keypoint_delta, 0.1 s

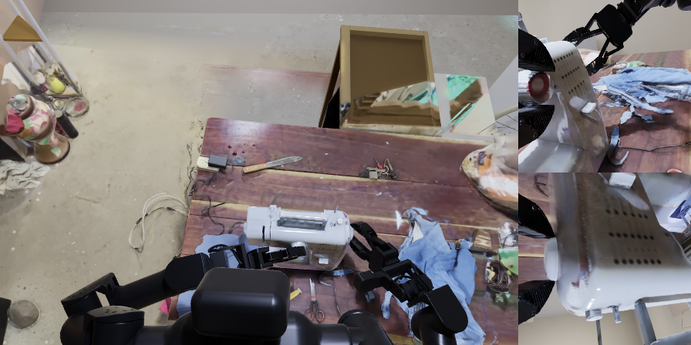R 294 1110 361, -42 49 76, 3 -84 55, 48. L 117 1084 290, 87 41 27, -43 90 3, 40. Camera 1315, 0 89 45, 100 0 0

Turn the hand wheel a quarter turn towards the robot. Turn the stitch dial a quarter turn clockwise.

R498515491503466531502477503 L510485498480516502482546502
